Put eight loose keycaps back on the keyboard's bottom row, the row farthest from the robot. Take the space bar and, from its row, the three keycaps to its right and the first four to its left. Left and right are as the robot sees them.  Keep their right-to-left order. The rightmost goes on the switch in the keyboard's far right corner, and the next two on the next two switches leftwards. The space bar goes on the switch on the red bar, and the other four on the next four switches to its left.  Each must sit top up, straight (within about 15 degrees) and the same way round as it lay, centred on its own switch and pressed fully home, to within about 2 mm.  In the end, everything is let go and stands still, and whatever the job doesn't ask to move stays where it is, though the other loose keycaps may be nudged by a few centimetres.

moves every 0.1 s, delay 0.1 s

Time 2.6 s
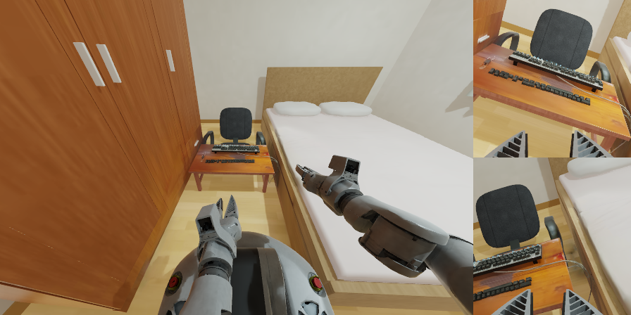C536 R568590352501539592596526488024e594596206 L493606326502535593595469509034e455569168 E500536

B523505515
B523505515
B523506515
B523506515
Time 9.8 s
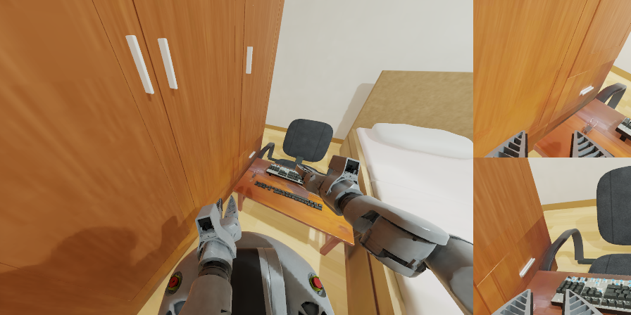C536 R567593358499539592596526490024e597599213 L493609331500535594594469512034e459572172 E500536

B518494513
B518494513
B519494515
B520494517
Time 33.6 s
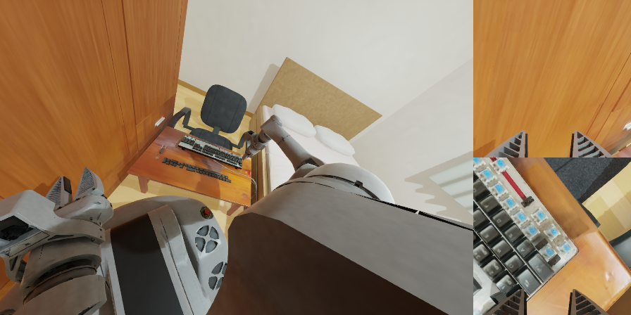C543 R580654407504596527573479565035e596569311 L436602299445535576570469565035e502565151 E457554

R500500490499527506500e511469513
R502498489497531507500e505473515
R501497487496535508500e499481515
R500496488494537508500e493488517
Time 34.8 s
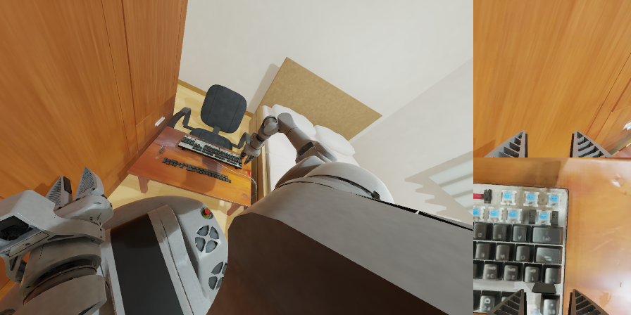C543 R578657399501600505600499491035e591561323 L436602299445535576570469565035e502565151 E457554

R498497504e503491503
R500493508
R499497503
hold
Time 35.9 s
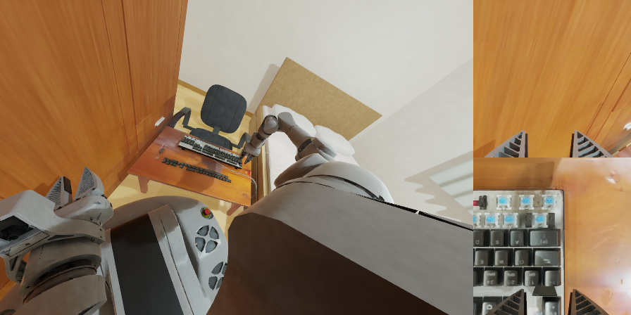C543 R578657400500600504599500489035e591559325 L436602299445535576570469565035e502565151 E457554

R499504498e504493501
R501500503
R500501502
hold
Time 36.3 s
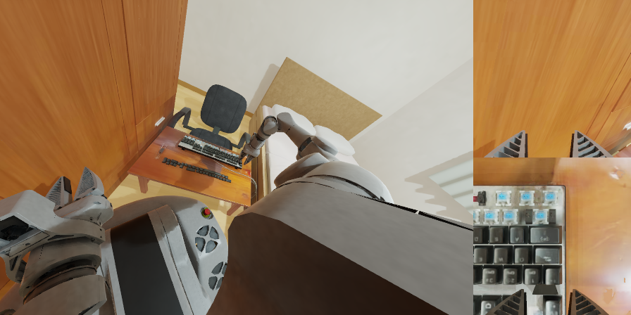C543 R578658400500600504599500489035e591558325 L436602299445535576570469565035e502565151 E457554

hold
hold
hold
hold
hold
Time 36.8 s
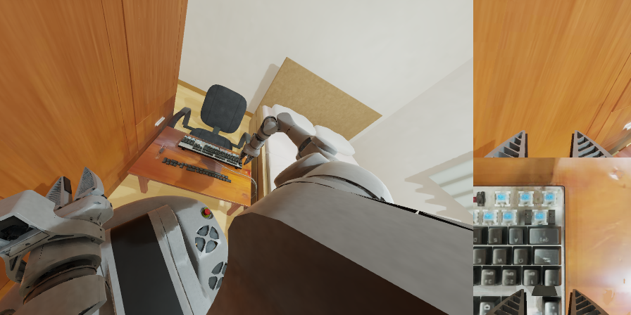C543 R578658400500600504599500489035e591558325 L436602299445535576570469565035e502565151 E457554

R500501499
R501503499499501500500
R501503499
R500502500
R500502499e503496499
R501502498e504495499
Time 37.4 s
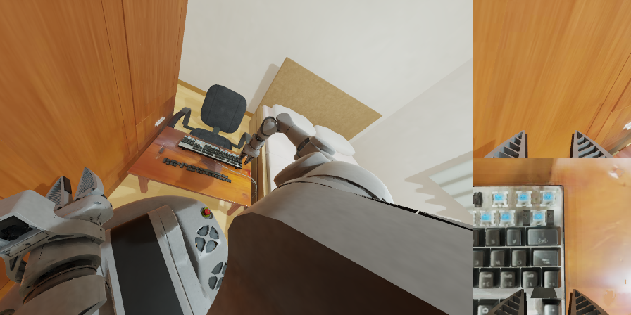C543 R578661398501600502599500488035e590559325 L436602299445535576570469565035e502565151 E457554

R499499503
R498501502
R499502500
R499502500
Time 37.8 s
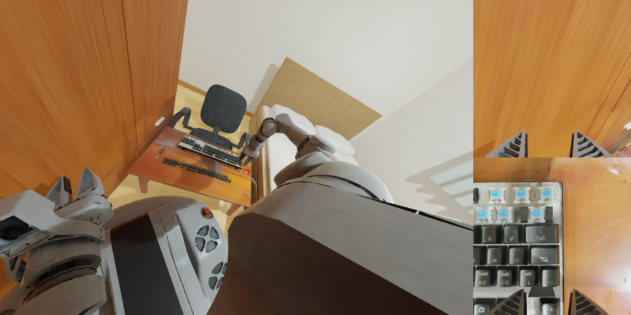C543 R578661399500600503599500488035e591558325 L436602299445535576570469565035e502565151 E457554

hold
hold
hold
hold
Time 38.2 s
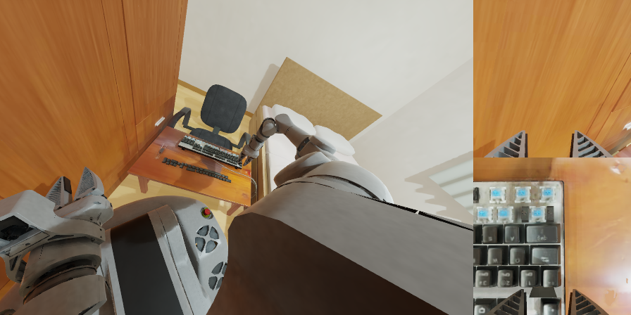C543 R578661399500600503599500488035e591558325 L436602299445535576570469565035e502565151 E457554

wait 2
R500500500500500500495
R500500500500500500495
R500500500500500500495
R500500500500500500495
R501500500500500500495
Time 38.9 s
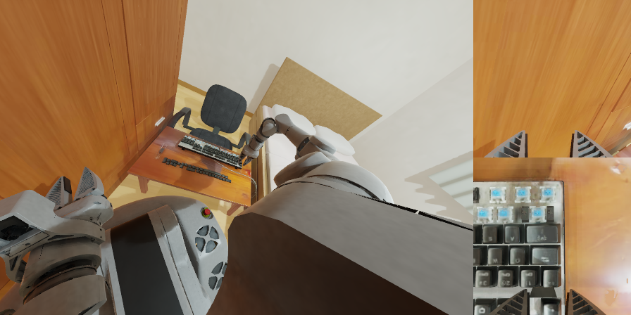C543 R578661399500600503599500488027e591558325 L436602299445535576570469565035e502565151 E457554

R501500500500500500495
R500500500500500500495
R500500499500500500495
R500500499500500500495
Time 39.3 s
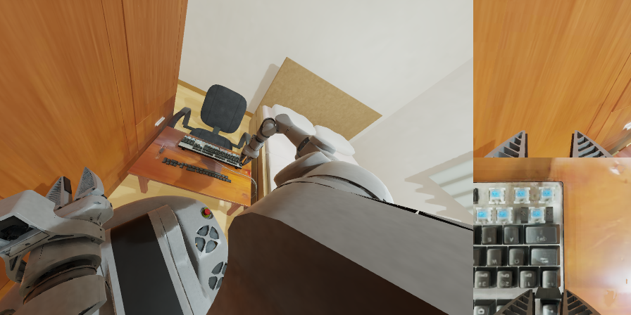C543 R578661399500600503599500488020e591558325 L436602299445535576570469565035e502565151 E457554

R500500500500500500495
R500500500500500500495
R500500500500500500508
hold
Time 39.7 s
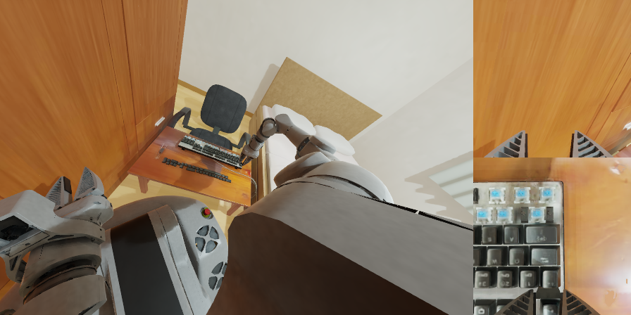C543 R578661399500600503599500488020e591558325 L436602299445535576570469565035e502565151 E457554

hold
hold
hold
R500499500504500499500
R500499499508500499500
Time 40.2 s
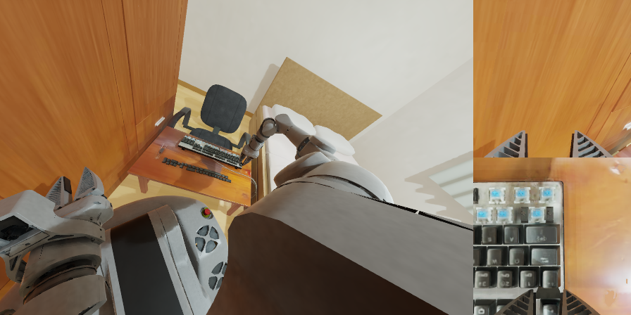C543 R578661400500600505599500488020e593556323 L436602299445535576570469565035e502565151 E457554

R502500496509499498500
R507503491509499497500e525496469
R509507487506500496500e518515469
R515511481504501496500e515522470
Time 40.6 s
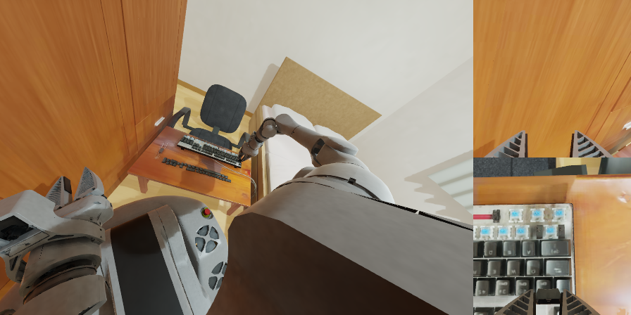C543 R575657403501598519599501490020e601552316 L436602299445535576570469565035e502565151 E457554

R510511484
R503506491
R500500500
hold
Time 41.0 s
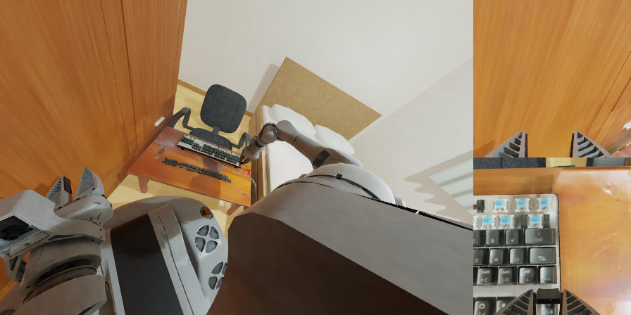C543 R577658400503598521599500488020e604555311 L436602299445535576570469565035e502565151 E457554

hold
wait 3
R499498499
R499496499
R499493500e501506495
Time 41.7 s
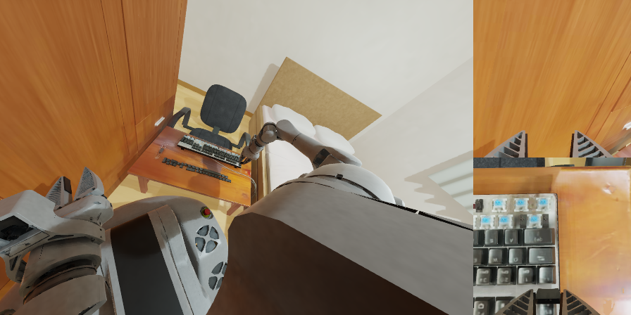C543 R577658400503598520599500489020e604555311 L436602299445535576570469565035e502565151 E457554

R500491500e501506495
R499483500
R500478496
R503487476
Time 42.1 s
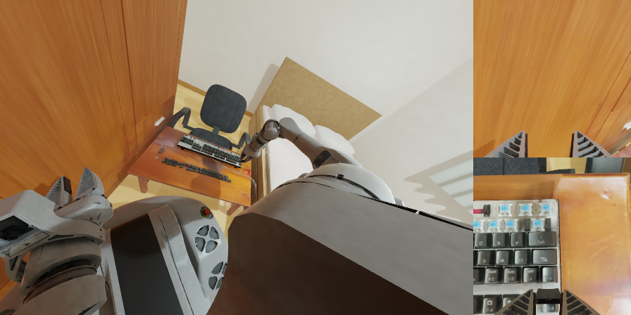C543 R577651400502598521599500489020e605557308 L436602299445535576570469565035e502565151 E457554

R506496460
R508508447498499500500e524499459
R508513444497499501500e526491458
R510522445496500499500
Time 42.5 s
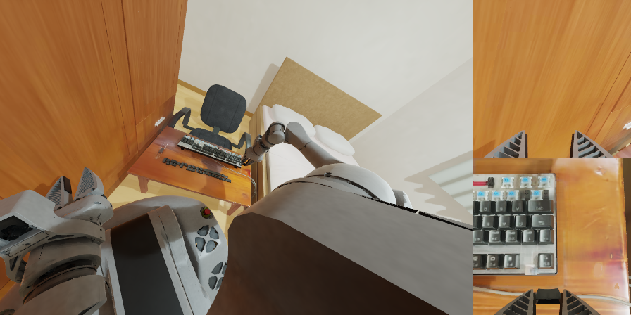C543 R578651384501598520600501490020e611558297 L436602299445535576570469565035e502565151 E457554

R510526452
R507524464e513492473
R504525469499500500500e512485481
R506521476
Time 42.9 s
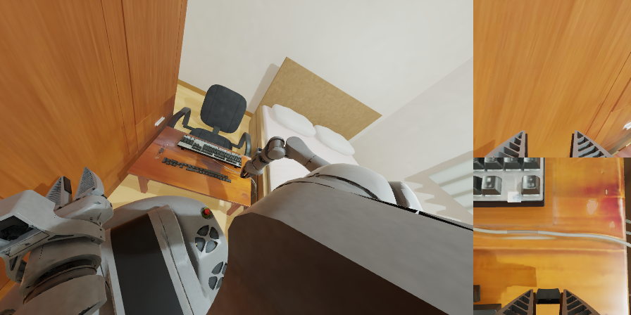C543 R579660368501598518600501490020e616557286 L436602299445535576570469565035e502565151 E457554

R505518481
R503513487e505490495
R502510492e505486499
R504505496
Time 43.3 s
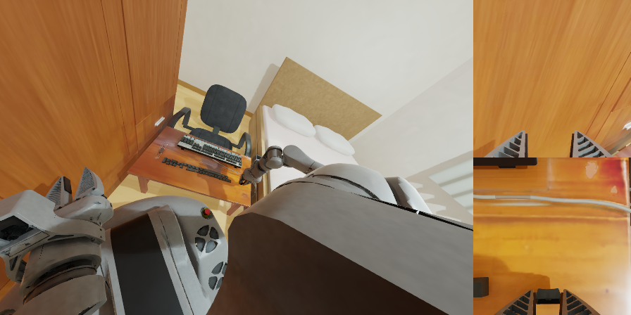C543 R580666362501599517600501490020e618553282 L436602299445535576570469565035e502565151 E457554

R503500500
R502499502
R502499503
R501499503
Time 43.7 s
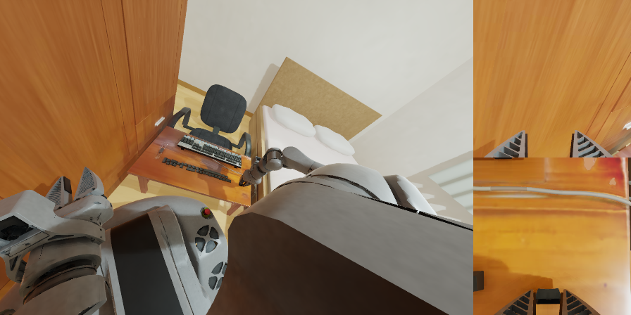C543 R580667362502599517600500491020e619552282 L436602299445535576570469565035e502565151 E457554

R502499503
R501499503
R501499502
R500499502
hold
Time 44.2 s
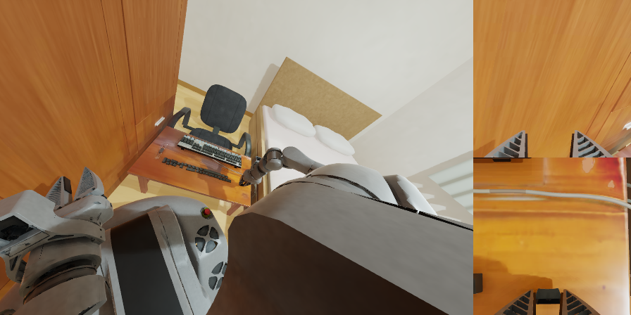C543 R580667362502598517600500490020e619552282 L436602299445535576570469565035e502565151 E457554

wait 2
R500501501501501500500
R500502501502501500500
R500503499504500500500
R499505497504500500500e504493491
